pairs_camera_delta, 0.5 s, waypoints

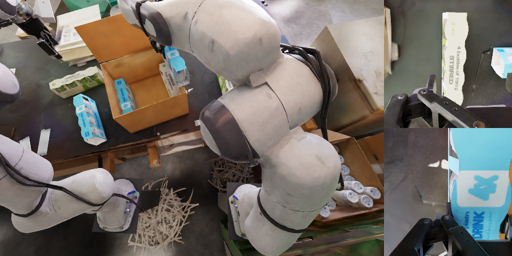R -94 -322 698, 3 37 93, -91 39 -12, 53. L -619 -356 749, 2 33 94, 45 84 -30, 88. Camera 825, -4 -35 -94

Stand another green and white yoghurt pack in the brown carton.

R: position x=-6 y=-9 z=-21 rotation rx=+0.7 ry=+1.0 rz=+1.6 grip=-39 | L: position x=-2 y=+5 z=+12 rotation rx=-1.4 ry=+1.2 rz=+0.1 grip=+1
